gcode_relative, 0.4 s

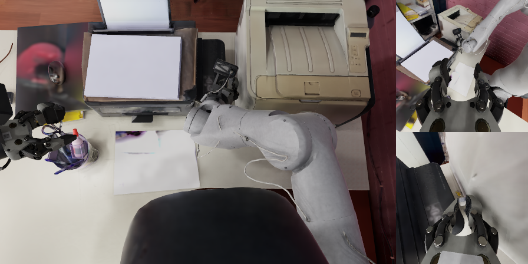R 565 -122 130, 76 -42 -50, -46 -89 5, 16. L 344 272 457, 38 -85 -36, -88 -46 16, 55. Camera 188 5 1017, 23 -1 -97, -4 -100 0

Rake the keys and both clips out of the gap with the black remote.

T1 G91 G1 X0.4 Y-0.5 Z-3.0 A0.4 B0.3 C0.0 S0.0
T2 G91 G1 X0.0 Y0.0 Z0.0 A0.0 B0.0 C0.0 S55.7
